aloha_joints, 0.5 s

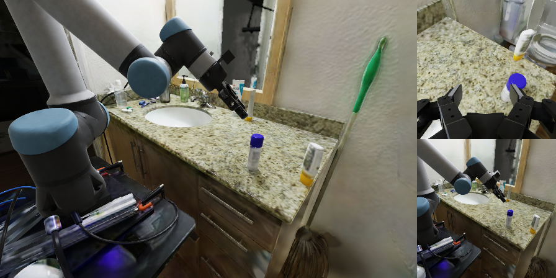R joints -220 -95 140 -178 -99 9, 432 -234 167, 43 -56 -71, -79 -61 0, 68. Camera -20 -508 328, 66 60 -45, 68 -73 2
[-3.833, -1.665, 2.435, -3.100, -1.726, 0.156, 0.80]

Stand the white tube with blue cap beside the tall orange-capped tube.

[-3.886, -1.733, 2.538, -3.139, -1.785, 0.217, 0.80]
